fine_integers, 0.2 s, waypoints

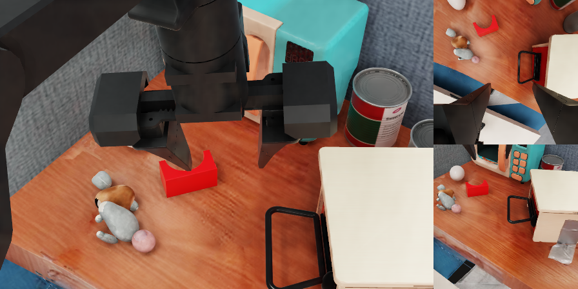R 255 53 176, 15 -3 -99, 61 -78 12, 59. Camera -25 -185 591, 51 45 -73, 66 -75 0
25468,5253,17573,28838,10050,1959,5917

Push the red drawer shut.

done
